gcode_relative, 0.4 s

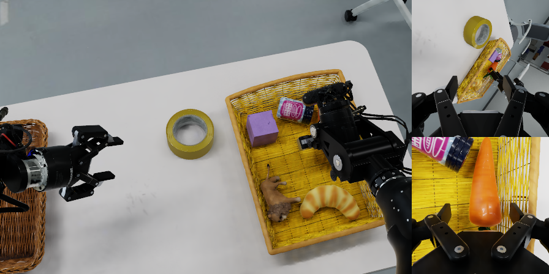R 508 -377 48, 31 -23 -92, 1 -97 25, 86. L 475 95 214, 27 -74 -62, 56 -40 72, 72. Camera 66 -1 1107, 42 -8 -90, -19 -98 0

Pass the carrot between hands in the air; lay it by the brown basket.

T1 G91 G1 X0.5 Y-5.5 Z-10.1 A0.1 B-0.1 C0.1 S66.9
T2 G91 G1 X0.0 Y0.0 Z0.0 A0.0 B0.0 C0.0 S71.5
